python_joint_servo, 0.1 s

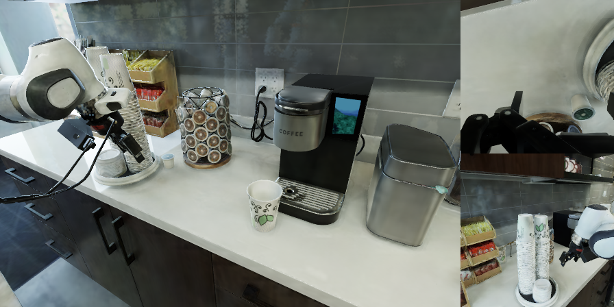R joints 5 -12 5 -147 -9 155 23, 513 84 139, 35 -1 -94, 11 99 3, 88. Camera 178 -533 478, 70 53 -47, 59 -81 -3
arm.servo_j([0.089, -0.218, 0.082, -2.560, -0.162, 2.704, 0.405])
arm.gripper.move(0.088)

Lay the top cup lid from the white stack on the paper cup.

arm.servo_j([0.104, -0.235, 0.143, -2.554, -0.197, 2.651, 0.487])
